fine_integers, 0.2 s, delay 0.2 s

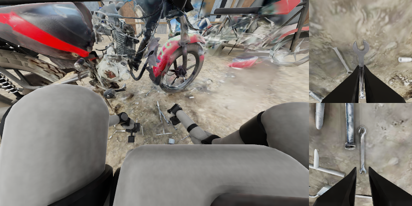R 477 -118 52, 5 4 -100, 50 -87 -1, 23. L 405 225 65, 16 0 -99, -1 100 0, 8. Base. Camera 63 60 747, 70 0 -72, 0 -100 0
47715,-11830,5186,-30106,-8017,-865,2284,40505,22520,6497,-145,29758,5,754,0,0,0

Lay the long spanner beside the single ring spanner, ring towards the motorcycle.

47557,-11905,3371,-30088,-7950,-770,2398,39693,23892,3581,-98,29900,193,0,0,0,0
